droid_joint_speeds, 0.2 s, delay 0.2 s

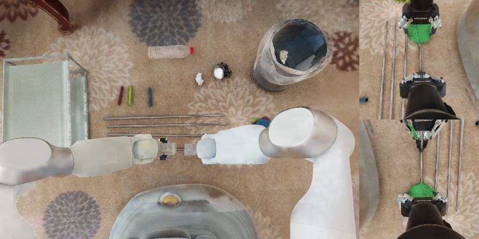R joints 16 75 -121 83 73 -27 4, 312 -161 24, 0 -5 -100, 100 -5 1, 90. L joints -2 -70 95 -77 -51 22 7, 319 -5 21, -1 -29 -96, -100 4 0, 5. Camera 309 -32 1063, 14 -2 -99, -4 -100 1

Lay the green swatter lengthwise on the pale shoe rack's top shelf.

[0.08, -0.17, -0.12, 0.11, -0.14, 0.15, -0.01, 0.00, 0.01, 0.00, -0.01, -0.03, -0.01, -0.04, -0.07, 1.00]
